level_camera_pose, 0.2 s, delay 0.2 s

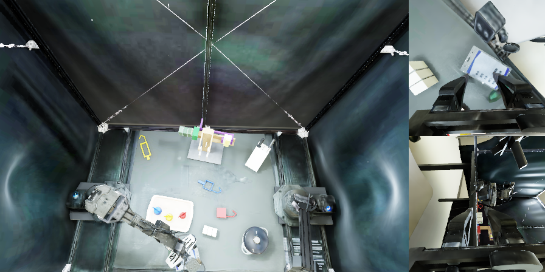R 135 1221 -180, -91 1 41, 0 -100 1, 26. L -45 1214 -30, 25 94 -25, -70 0 -71, 61. Camera 1227, 3 90 44, 100 -3 0
R534805205409501541500400501026 L489804243525594475430500429061

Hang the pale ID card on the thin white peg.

L484800243527593475431500428062
